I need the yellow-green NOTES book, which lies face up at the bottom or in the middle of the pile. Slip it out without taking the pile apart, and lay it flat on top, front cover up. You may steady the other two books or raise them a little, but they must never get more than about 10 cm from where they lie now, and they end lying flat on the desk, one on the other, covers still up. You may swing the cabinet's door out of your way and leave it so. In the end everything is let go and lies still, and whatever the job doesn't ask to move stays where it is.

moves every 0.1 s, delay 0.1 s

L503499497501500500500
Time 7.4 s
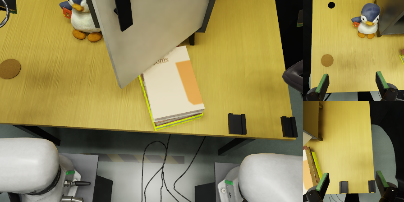C569 R593617346502587549600501495090e571576196 L404617356501587549600502495091e415576205

L506499495502500501500
L516496486505501502500
L524495479508501503500
L522495480508501502500
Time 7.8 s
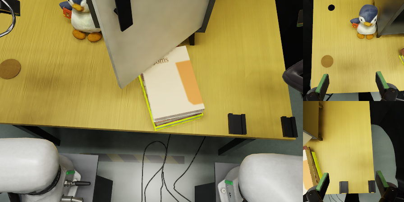C569 R593617346502587549600501495090e571576196 L410615352499584555600506494091e415584200

L521497480507501503500
R499500500 L523495481507501503500
R498501500 L528494477508501503500
R490504501500503503500 L526495475509501503500
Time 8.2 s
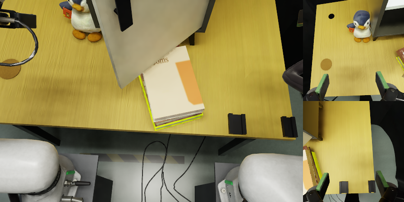C569 R593617346502587549600501495090e571576196 L420613344496577564599511493091e414602190

R481507501499506505500 L526496477508501503500
R478508502499507505500 L526495478508501503500
R474510502500508506500 L526495478508501503500
R470512502500509507500 L526495477509501503500e422524514
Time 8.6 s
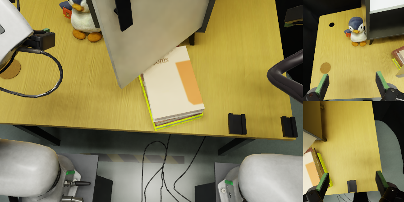C569 R585620346499588548598509484090e570576196 L430610335493568573598518493091e401620188

R468513502499510507500 L527496477508501503500e392506532
R468512502499510507500 L533495476509504503500e389495542
R468512503499510508500 L532495474509503502500
R468514504500510508500 L520493479509499504500
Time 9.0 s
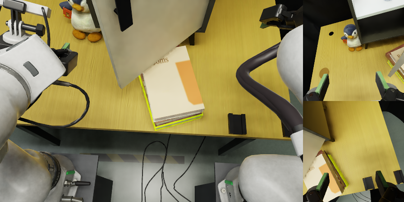C569 R571626346497589546593520469090e568576196 L443608325494559581597522491091e374625196

R468513504500510507500 L519493483509498505500
R468513503499510507500 L525498481508500504500e488487511
R469513503499510507500 L527501481506502504500e476477520
R469513504499510508500 L527511484504503507489
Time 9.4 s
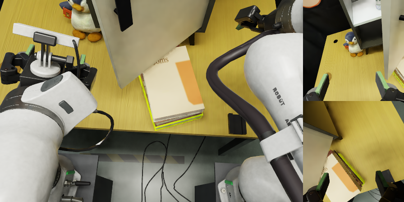C569 R558631347494589545585529455090e568575198 L453606318490548587595531494091e369623200

R467514504499510508500 L525518489504503509489
R468512503499509508500 L523520495505501509492e500470508
R469512503500510507500 L524521495504502508490e501463510
R469513503500510507500 L526524493503504509490
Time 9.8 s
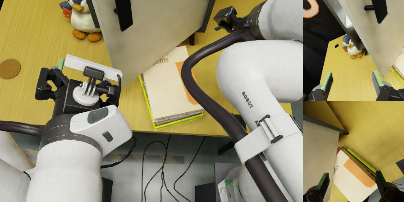C569 R545636347490589545573537443090e567572201 L463614315487542590589544493079e365611204

R467514503499510507500 L525524493504504510491
R468513503499510508500 L523522496504503510490
R468512504499510508500 L525524496503502509490
R468513503499509508500e489493510 L526524495503502509492
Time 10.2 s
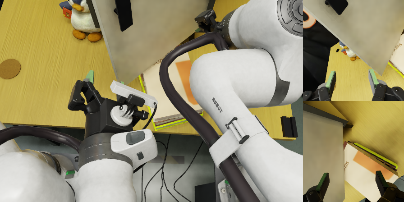C569 R532642348487588545559543432090e565569204 L473625313486536592581558490059e371598206

R468513503499509508500e488493512 L526524494503503510490e532471495
R469512504500510507500 L526523495503503510490e534473495
R470512504500510507500 L525523495504503509492
R476510506499507505500 L525523495504503509491
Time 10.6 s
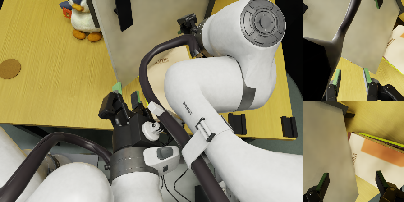C569 R519647348484587546543548424090e561566209 L483635311486530594571570489049e385588204

R482508508499505503500 L526523495504503510490
R483506509500504503500 L527523496503503510492
R488505510 L526524496503503510490
R493504511 L526525495503503510490
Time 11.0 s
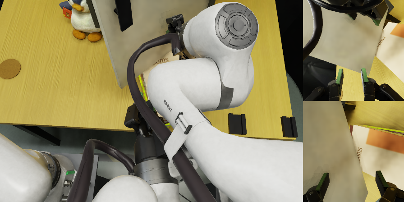C569 R513650351482587546537549421090e558562215 L494645309487523596558580489037e401584201

R494503512 L525524494504503509492
R493504515500501500500 L526524495504503509490
R491504517 L526524496504503510490
R490505518500501501500 L525524495503503510492
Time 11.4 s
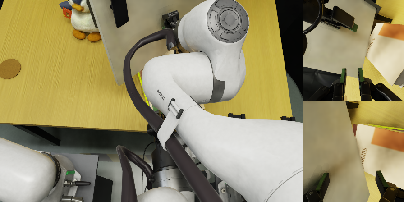C569 R509652357482587546536549421090e555558224 L505656307489516598543590490018e418586198

R490505519499502501500 L526524495503503510490
R490506520499502501500e488493526 L526524495503503510490
R489505521500502501500 L526524495504503509492
R489505522500502501500 L524526496504503509493
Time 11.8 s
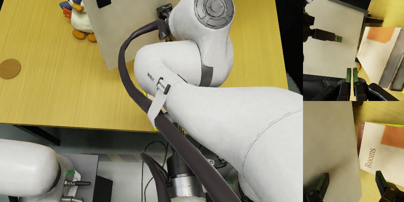C569 R506654364482587546533549419090e552556233 L514665305491511599531595492008e430591196

R489506521500503501500 L522527496504503510492
R489505520 L520526497503503509494
R496507514497500503500 L516528499503502509500
R503510509494499505500 L510532501503502509500
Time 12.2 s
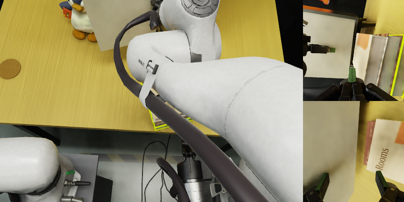C569 R502657371482588545530548417090e550554243 L522676304494506600516599495001e440601195

R507510507494499505500 L507532502503502508500
R512511498491497507500 L507531502503502507499
R500500500500500500500 L500500500500500500499
R500500500500500500500 L500500500500500500499
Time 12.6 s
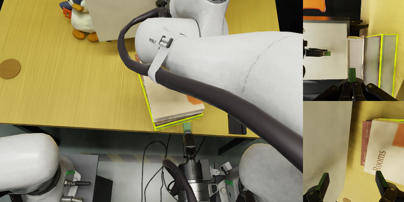C569 R507660372476590537528543414090e553552249 L524687305496502600509600499001e445608194

R492499495 L499498498
R502502494 L501507499
R503499503 L501502502
hold
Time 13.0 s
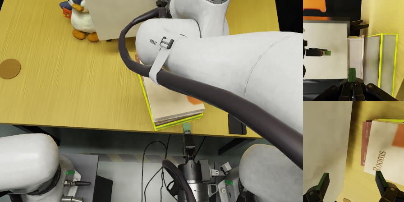C569 R505660371478590538528543414090e554552249 L524686305496502600507600498001e445609194

hold
hold
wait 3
R503501499498499501500 L500501501
R506503497497499502500 L500502501
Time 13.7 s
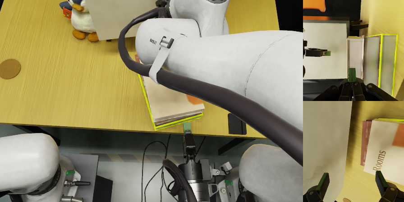C569 R505660371477590537529543414090e554551250 L524686305496502600507600498001e446609194

R513506494493498505500 L501506503501500501499
R518510490491496507500 L502509504501500502499
R524512488488495509500 L503511506501500503499
R526513487487495510500 L503512505
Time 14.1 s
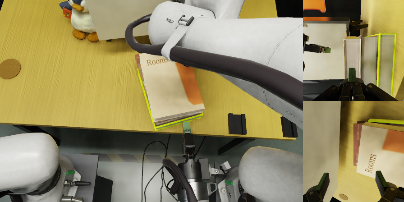C569 R512664367468592523529533410090e558550253 L524689306497501600504600500001e447612194

R526513486487494511500 L502511505501501502499
R525513487487494511500 L502512505501501503499
R526513488487495510500 L502510504
R526513488487495509500 L502507503
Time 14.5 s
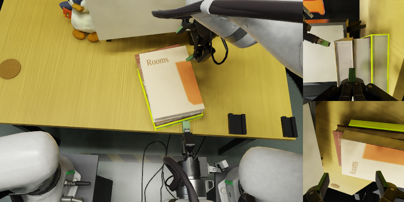C569 R524670362453588502532519407090e564549261 L524694308498499600501600501001e449615194

R527513487487494509500 L502503502
R527513487486494510500 L501502501
R524515491488495509500
R520517493490496508500
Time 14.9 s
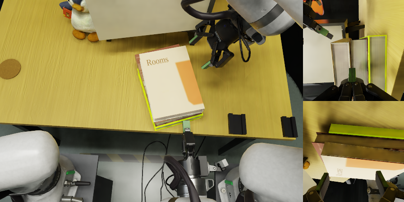C569 R535677357442580481538505408090e571550274 L525694309497499600501600501001e450616194

R511522497493497504500
R506524501495498502500
R500528506
R498529508
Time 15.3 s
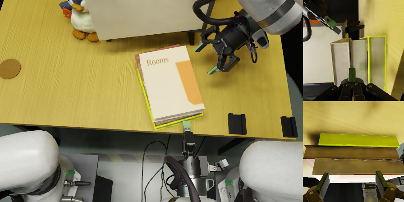C569 R538687356440575473540499409090e578554287 L525694309497500600501600500001e450616194

R498519506
R498514504
R499512504
R498516503
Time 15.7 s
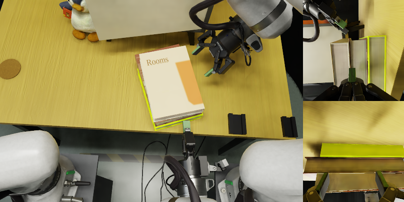C569 R537694358440575473540500409090e580557294 L525695309497500600501600500001e450616194

R499514504
R500507502
R500505502
R499507501
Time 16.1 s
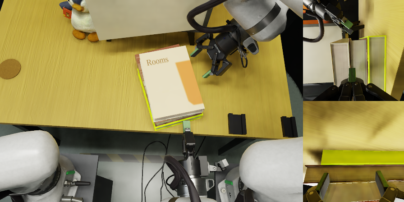C569 R536698359440575473540500409090e582560298 L525695309497500600501600500001e450616194

R499508502
R499508502
R500506502
R500505501
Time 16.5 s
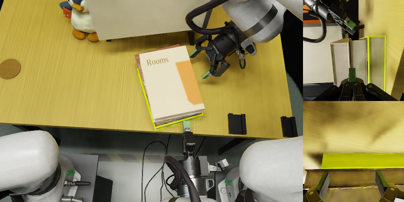C569 R536701360440575473540500409090e582561300 L525695309497500600501600500001e450616194

R500504501
hold
hold
hold
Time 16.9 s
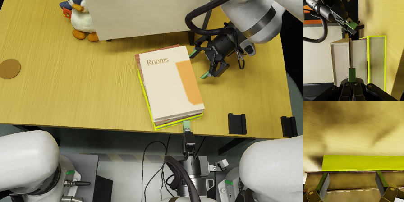C569 R536702360440575473541500409090e583562301 L525695309497500600501600500001e450616194

hold
R500503502 L499500501501500501499
R499506503
R496512507 L498500503
R494517510500499500500 L498499505
R493519512 L497498507
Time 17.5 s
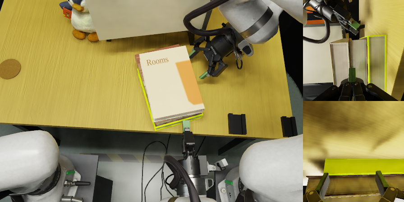C569 R534706363440575473541500409090e583564305 L524695310497499600501600501001e451617194

R494519511 L498498507
R493513507 L498499506
R490509505 L498499506500500501499
R488504502 L498499507
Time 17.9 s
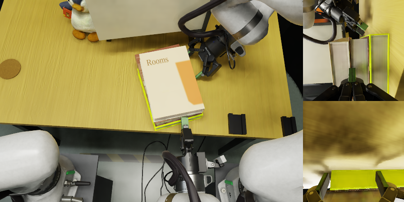C569 R531712365440575472541500409090e584569311 L523694312497499600500600501001e451617194

R486502501 L499499507
R500500500 L500500500
R500500500
R504498503
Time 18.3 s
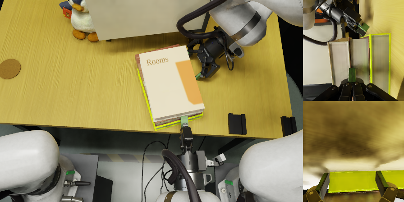C569 R532713365440575472541499409090e584569311 L523694313497499600500600501001e451617195

R502498502
R503499500
hold
hold
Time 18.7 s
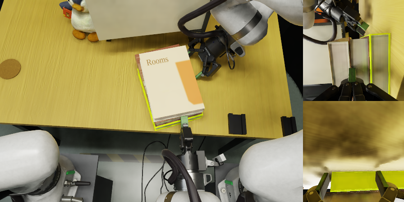C569 R532712365440575473541500409090e587570311 L523694313497499600500600501001e451617195

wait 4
Re515503500
Re530507499
R501501501e539511499
Re538513499
R497500501e536514498
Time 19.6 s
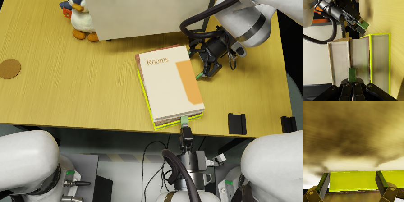C569 R533713365440575472541499409090e595572311 L523694313497499600500600501001e451617195

R497497501
R499497503
R499496504
R498497502
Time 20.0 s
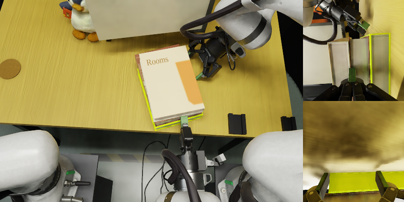C569 R532712365440575472541499409090e600574311 L523694313497499600500600501001e451617195

hold
hold
hold
hold
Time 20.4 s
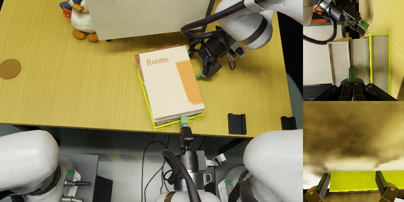C569 R532712365440575473541500409090e602575310 L523694313497499600500600501001e451617195

hold
hold
hold
R498500500 L500500501
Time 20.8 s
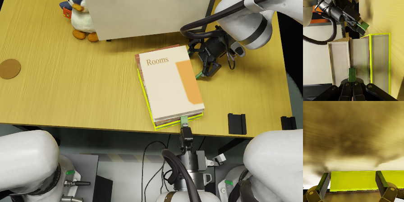C569 R532712365440575473541500409090e602575310 L523694313497499600500600501001e451617195

R497500500 L500500502
R494501501 L499500504
R492502501 L499500507
R490502501 L498500509
R491502502 L497500512
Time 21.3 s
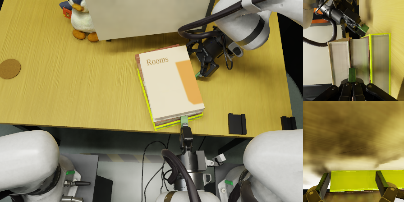C569 R529712365440575472542500409090e601575311 L523694313497499600500600501001e451617195

R493501502 L497500512
R495501502 L497500512
R497500501 L497500512499499499499
L497501512
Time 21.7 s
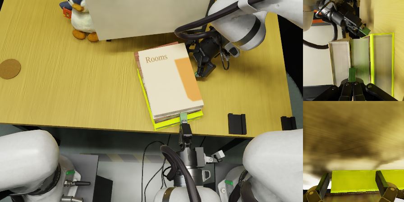C569 R527713365440575472542500409090e601575312 L522694316497499600500600501001e452617195

L496501512
L497501511
L497501511
L497501512
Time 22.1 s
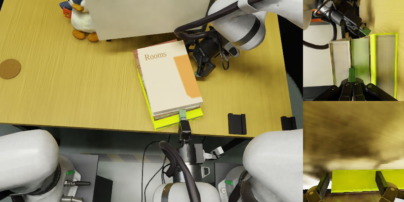C569 R527713365440575473541500409090e601575312 L522694319497499600501600501001e453618195

L496501512
L496500512
L496501511
L496501512
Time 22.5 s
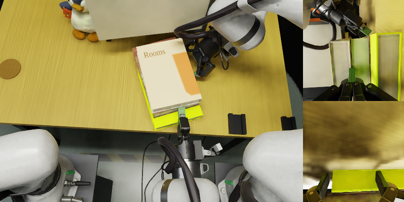C569 R527713365440575473541500409090e601575312 L521694322497500600501600500001e453619195

L497501512
L497501510
L498500508
L498500506
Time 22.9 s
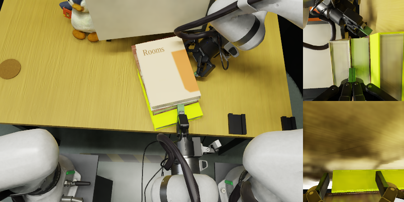C569 R527713365440575473541500409090e601576312 L521694323497500600501600500001e454619196

L498501506
L498501505
L498501505
L498501505
L498501505
L498501505
L498501505
L498501505
R501500499 L500500497
R501500498 L503500490
R501500494 L506500477
R501500491500499501500 L508500467
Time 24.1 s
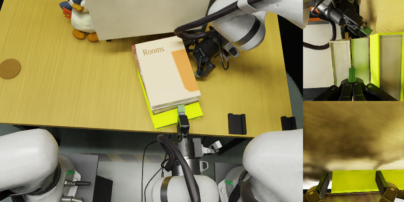C569 R527713365440575472541499409090e601575312 L522694320497500600501600500001e453618195

R501500491 L504501466500500500514
R501499491500501500500 L500503469
R501499488 L490506472499500500514
R501499484500501500500 L483507473
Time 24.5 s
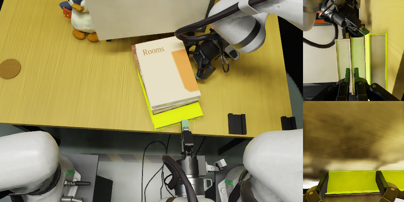C569 R527713363439575474540501408091e601575311 L523695306498500600501600500015e447616193

R501499483 L477507474499500500516
R501500482499501500500 L477508475500500500514
R500500482 L477509475500500500526
R500500481499500500500 L478509476500499500516
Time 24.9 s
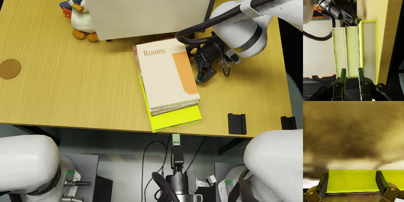C569 R528713360438575476538501407091e602573309 L514698295499500600501600501031e440613191

R500500480499500500500 L480510479499499500523
R499501480 L483512482499500500516
R499501481499500500500 L488517488499500500508e492508496
R498501480499501500500 L490519493
